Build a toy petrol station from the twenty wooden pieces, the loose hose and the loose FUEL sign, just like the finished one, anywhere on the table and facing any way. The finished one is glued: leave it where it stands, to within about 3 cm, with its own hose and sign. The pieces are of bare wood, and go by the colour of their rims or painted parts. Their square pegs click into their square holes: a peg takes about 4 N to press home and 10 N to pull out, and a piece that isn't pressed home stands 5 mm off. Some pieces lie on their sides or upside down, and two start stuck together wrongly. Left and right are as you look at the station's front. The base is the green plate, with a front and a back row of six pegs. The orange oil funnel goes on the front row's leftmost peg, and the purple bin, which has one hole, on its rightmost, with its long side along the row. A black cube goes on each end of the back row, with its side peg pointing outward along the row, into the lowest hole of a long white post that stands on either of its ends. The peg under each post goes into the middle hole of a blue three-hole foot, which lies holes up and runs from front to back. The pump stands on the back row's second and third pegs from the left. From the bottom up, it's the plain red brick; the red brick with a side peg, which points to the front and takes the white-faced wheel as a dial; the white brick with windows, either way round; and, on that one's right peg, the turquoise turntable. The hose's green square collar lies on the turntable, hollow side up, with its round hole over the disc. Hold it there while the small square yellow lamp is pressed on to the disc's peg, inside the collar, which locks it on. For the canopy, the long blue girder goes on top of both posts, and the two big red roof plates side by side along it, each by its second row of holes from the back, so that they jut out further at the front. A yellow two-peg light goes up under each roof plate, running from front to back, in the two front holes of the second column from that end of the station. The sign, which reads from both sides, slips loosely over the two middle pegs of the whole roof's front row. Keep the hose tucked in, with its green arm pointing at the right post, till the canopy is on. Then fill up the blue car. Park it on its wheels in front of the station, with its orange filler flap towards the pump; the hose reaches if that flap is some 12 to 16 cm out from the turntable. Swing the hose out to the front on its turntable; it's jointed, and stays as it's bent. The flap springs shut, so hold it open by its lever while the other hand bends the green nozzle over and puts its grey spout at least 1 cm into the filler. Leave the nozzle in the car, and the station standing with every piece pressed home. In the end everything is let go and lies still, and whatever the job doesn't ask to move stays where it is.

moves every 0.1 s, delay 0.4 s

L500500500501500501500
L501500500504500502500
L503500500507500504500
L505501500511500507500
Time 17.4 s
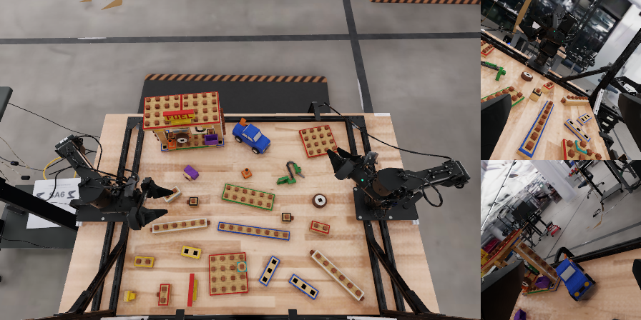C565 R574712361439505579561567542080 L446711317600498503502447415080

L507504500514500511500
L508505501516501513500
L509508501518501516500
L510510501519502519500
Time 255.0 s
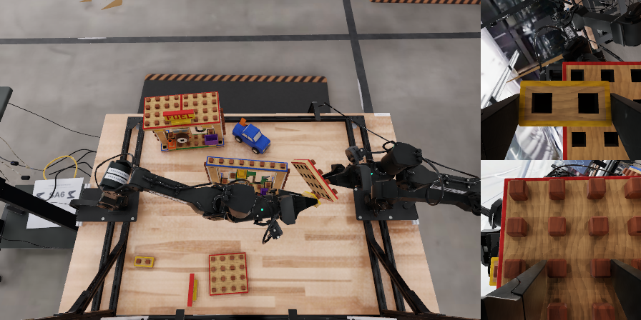C565 R554687324401496484489590543045 L544675307598505517488590543063

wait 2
R499495496
R498491492
R498489491
R498490491
R498490491
R498492493
R497497496
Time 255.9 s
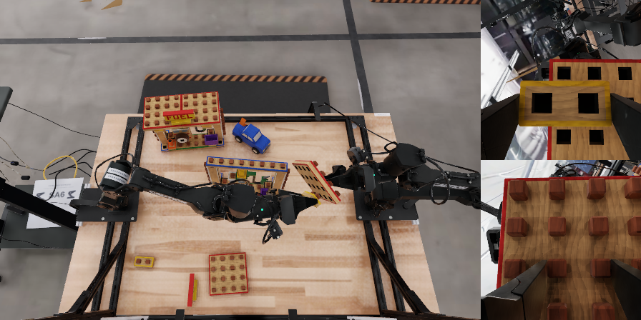C565 R554684321402494483487590543045 L544675307598505517488590543063

R496500498500501500490
R496501498
R496502497
R495502497
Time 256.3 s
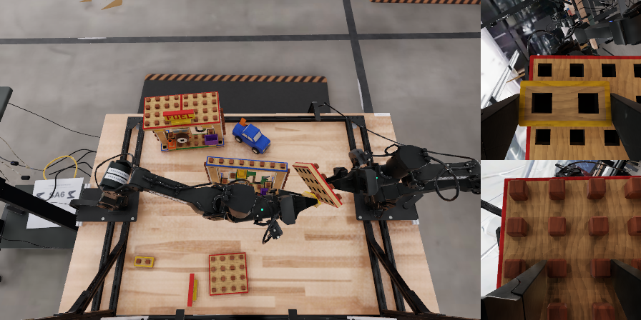C565 R553681318402494484488590543045 L544675307598505517488590543063

R495502496
R494503497 L500501502
R495503496 L500500503
R496503497 L500500503
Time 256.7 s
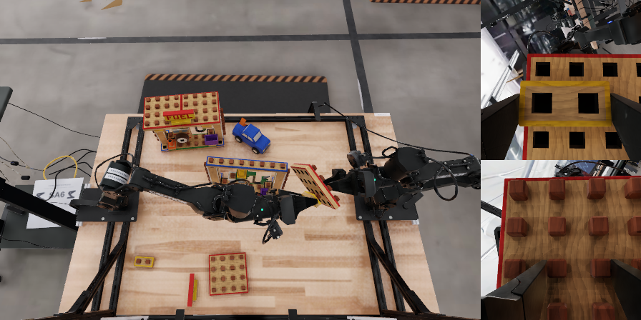C565 R552681317401494484488590543045 L544675307598505517488590543063

R497505497500499499490 L501499505500498500490
R496506496 L501499508
R496507496 L501498509
R497507497500499498490 L502499511500497499490
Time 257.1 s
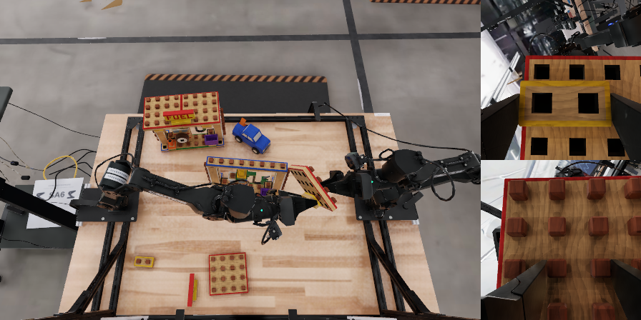C565 R550680316401493485487589543045 L544675306599505515489590543063

R497508497501498497490 L502499513500496499490
R498507497501498497490 L502500512500497500490
R498507497501499497490 L502499511
R498507497 L501499511
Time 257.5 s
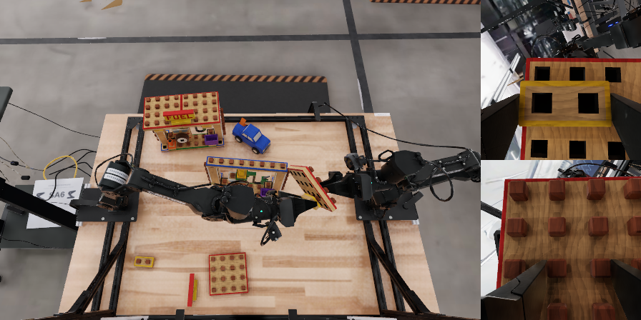C565 R549680316401491485486589542045 L544675306599505515489590543063

R498506497 L501499509
R498505498 L501500508
R499505498 L501499508500498499490
R499505498500499499490 L501499507
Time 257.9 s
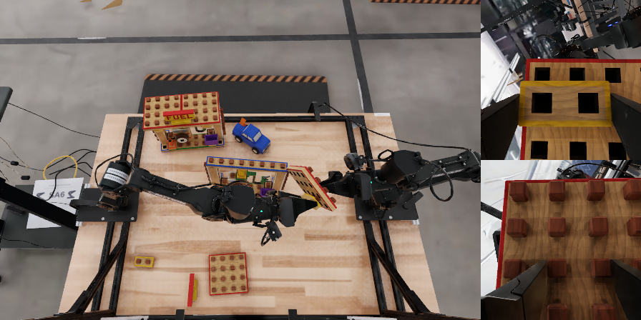C565 R549680316401492486487590542045 L544675306599505515489590543063

R499505498 L501500506
R499505498 L501500506500499500490
R499504498 L501499506
R499504498 L501499506
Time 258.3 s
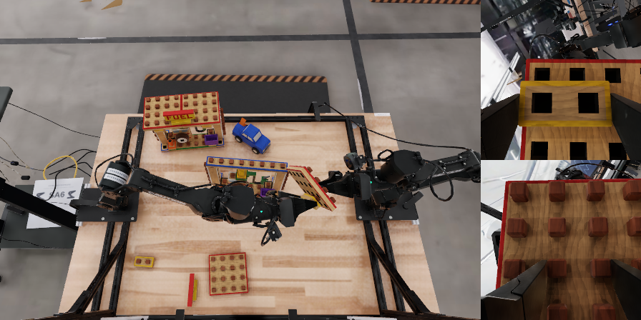C565 R549680316401493485487590543045 L544675306599505515489590543063

R499504499 L501499505
R499503499 L501500504
R499503499500500499490 L501501503500500500490
R500502499 L501500502
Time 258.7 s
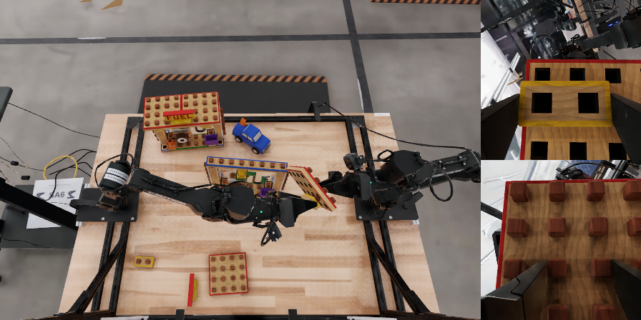C565 R549680316401493485487590543045 L544675305599505515489590543063

R500503500 L500500502
R499502500 L500499502
R499502499 L501500503
R500502499 L500499503
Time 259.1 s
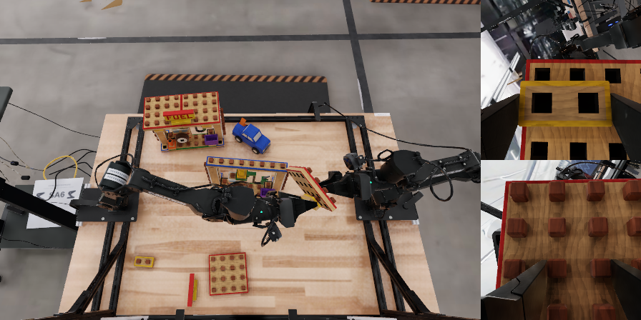C565 R549680316401493485487590542045 L544676305599505515489590543063

R500503499 L500500503
R499503499 L501501503
R499503499 L500499503
R499503499 L500499503
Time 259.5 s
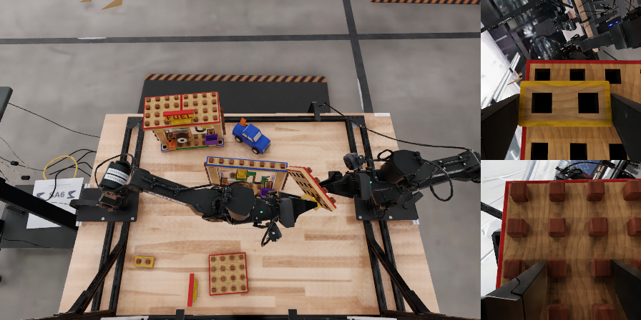C565 R549680316401493485487590542045 L544676305599505515489590543063

R499502499 L500500503
R500502499 L501500503
R500502500 L501499503
R499503499 L500499503
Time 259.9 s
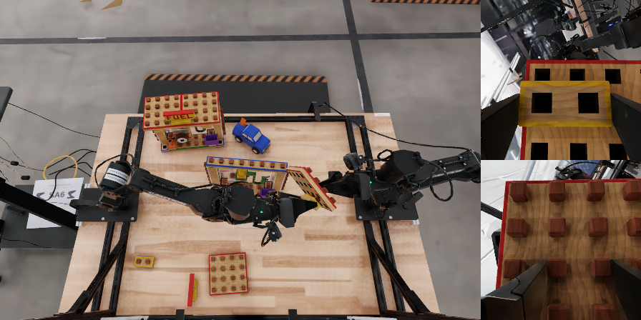C565 R549680316401493485487590542045 L544676305599505515489590543063

R499502499 L500499503
R499502499 L500500503
R500503500 L501501504
R500503500 L501500503
R500502499 L500499503
R499502499 L500499503
R499502499 L501500503
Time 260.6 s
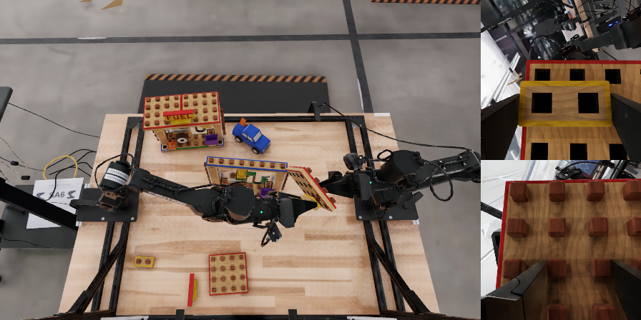C565 R549680316401493485487590542045 L544676305599505515489590543063

R500502499 L501500503
R502500501500500500490 L500500500
R503498503 L499499497500501500490
R505503500499504501490
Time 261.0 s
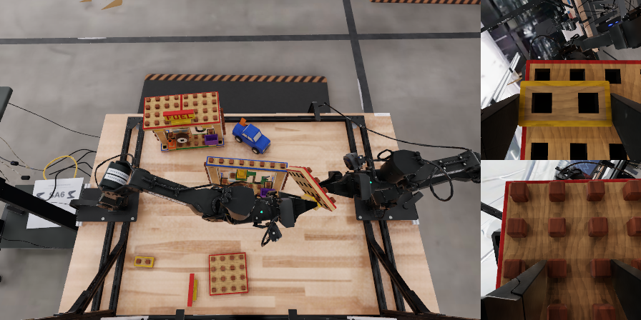C565 R549680316401493485487590542045 L544676305599505515489590543063

R506507497499509501490
R503506498499508501490
R500502499500503500490
R497501498
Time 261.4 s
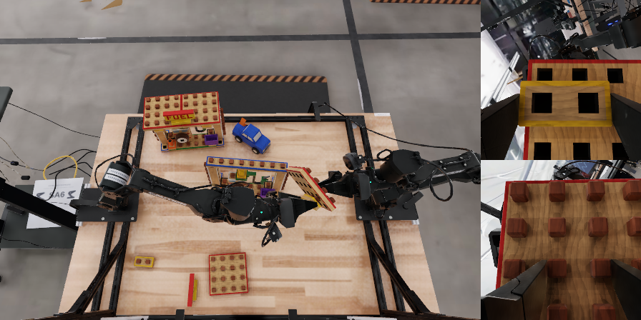C565 R550681316401494485488590542045 L544676305599505515489590543063

R496501497
R497502498
R498502500
R499501501
